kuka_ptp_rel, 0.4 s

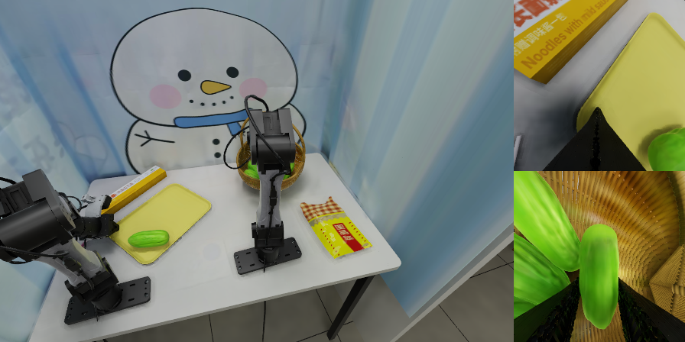R joints -13 92 52 -33 33 20, 287 -382 63, 10 -58 -81, -64 -66 39, 49. L joints 26 75 24 -20 33 31, 238 228 16, 47 -38 -79, -28 -92 27, 0. Camera -380 -68 700, 72 -22 -65, -29 -96 0

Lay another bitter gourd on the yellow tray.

R: PTP_REL {A1 11.07, A2 -8.96, A3 0.22, A4 -6.49, A5 3.88, A6 -3.89}
R: GRIP(44.1)
L: PTP_REL {A1 -0.24, A2 -0.35, A3 -0.18, A4 0.18, A5 -0.34, A6 -0.17}
